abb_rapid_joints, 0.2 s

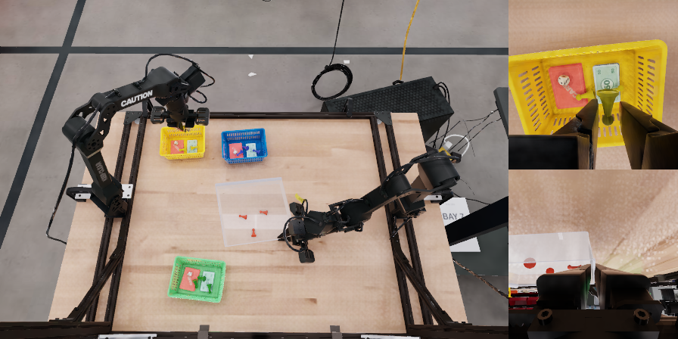R joints 16 102 31 31 5 8, -96 -73 32, -12 77 -63, -99 -13 2, 2. L joints 50 104 80 -65 -1 -38, 255 245 107, 2 0 -100, -3 -100 0, 11. Camera -315 5 1036, 41 1 -91, 1 -100 -1
T_ROB_R: MoveAbsJ [16.5,101.9,31.4,31.0,5.3,7.8], vmax, fine, tool0;
T_ROB_R: g_MoveTo 2.4;
T_ROB_L: MoveAbsJ [50.3,104.1,79.6,-64.7,-0.9,-38.1], vmax, fine, tool0;
T_ROB_L: g_MoveTo 11.3;

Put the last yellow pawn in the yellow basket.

T_ROB_R: g_MoveTo 0.0;
T_ROB_L: MoveAbsJ [53.8,103.5,79.4,-66.4,-0.1,-37.7], vmax, fine, tool0;
T_ROB_L: g_MoveTo 0.0;
